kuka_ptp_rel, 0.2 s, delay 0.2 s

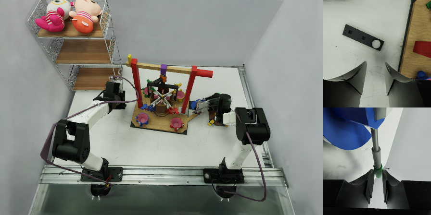R joints -1 106 38 38 -10 -100, 459 -318 57, 87 16 -47, 45 17 88, 16. L joints -11 88 54 -17 -6 -8, 367 254 82, 63 -1 -78, 0 -100 1, 38. Camera -160 31 953, 51 -2 -86, 1 -100 3

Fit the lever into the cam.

R: PTP_REL {A1 -0.05, A2 -0.03, A3 0.11, A4 -0.10, A5 -0.06, A6 -0.02}
R: GRIP(0.0)
